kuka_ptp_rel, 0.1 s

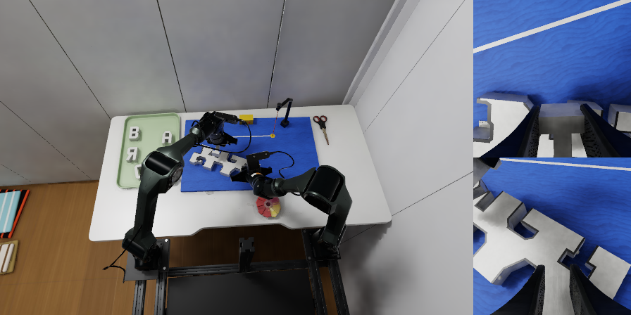R joints 54 108 -40 70 -29 -33, 306 -54 79, 70 22 -68, 21 -97 -10, 20. L joints -33 126 -100 7 54 -19, 425 51 95, 25 -6 -97, -29 -96 -2, 30. Camera -169 14 1057, 47 -3 -88, -6 -100 0

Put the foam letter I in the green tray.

R: PTP_REL {A1 -0.91, A2 -0.14, A3 -0.57, A4 -0.89, A5 1.76, A6 -0.37}
R: GRIP(30.9)
L: PTP_REL {A1 1.32, A2 -0.33, A3 0.56, A4 -0.30, A5 -0.28, A6 0.91}
L: GRIP(9.5)
